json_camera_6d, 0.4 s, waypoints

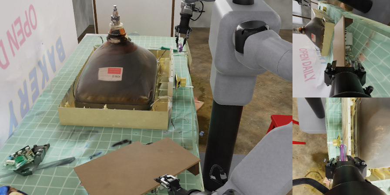R 189 -288 1622, -13 85 51, -99 -15 0, 30. L 38 278 880, -45 7 89, 28 96 6, 57. Camera 843, 0 -85 -53
{"right": {"position": [0.189, -0.288, 1.622], "rotation": [-0.073, 0.504, -0.861, -0.989, -0.146, -0.002], "gripper": 0.030}, "left": {"position": [0.038, 0.278, 0.880], "rotation": [0.848, -0.277, 0.452, 0.280, 0.958, 0.062], "gripper": 0.057}}

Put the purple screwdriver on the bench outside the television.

{"right": {"position": [0.211, -0.235, 1.728], "rotation": [-0.088, 0.499, -0.862, -0.982, -0.189, -0.009], "gripper": 0.000}, "left": {"position": [0.036, 0.278, 0.884], "rotation": [0.848, -0.277, 0.452, 0.280, 0.958, 0.062], "gripper": 0.056}}
